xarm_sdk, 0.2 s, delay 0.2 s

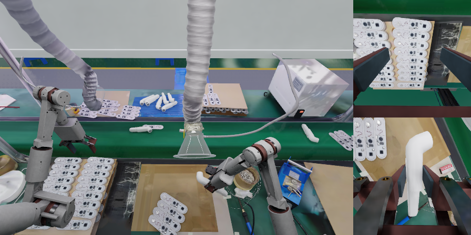R 415 -128 139, 21 19 -96, 85 -53 8, 26. L 529 404 195, 1 -2 -100, 1 -100 2, 78. Base. Camera 112 1 812, 72 1 -70, 1 -100 0
right.set_servo_cartesian([415.4, -127.6, 139.0, 175.1, -15.5, 59.5])
right.set_gripper_position(286)
left.set_servo_cartesian([528.7, 404.3, 194.7, 179.1, -0.8, 0.4])
left.set_gripper_position(850)
base.move(0.0, 0.0, 0.0)

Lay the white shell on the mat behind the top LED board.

right.set_servo_cartesian([428.6, -47.1, 79.7, 175.4, -16.7, 58.1])
right.set_gripper_position(225)
left.set_servo_cartesian([528.7, 404.2, 194.7, 179.1, -0.8, 0.4])
